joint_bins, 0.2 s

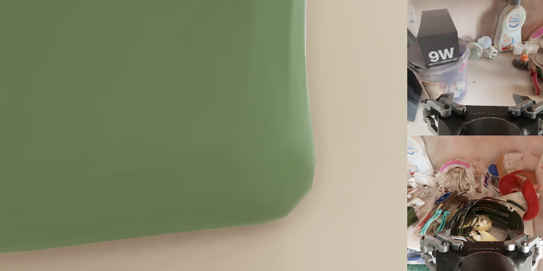R joints -111 77 72 135 17 -33 -38, 295 -342 179, 77 19 -61, 25 -97 2, 104. L joints 108 -79 -74 -136 -15 34 42, 298 336 189, 78 -21 -59, -26 -96 -1, 104. Camera 428 245 1142, -1 -24 -97, -100 4 0

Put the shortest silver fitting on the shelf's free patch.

128 128 128 128 128 128 128 255 123 132 136 125 126 147 120 240
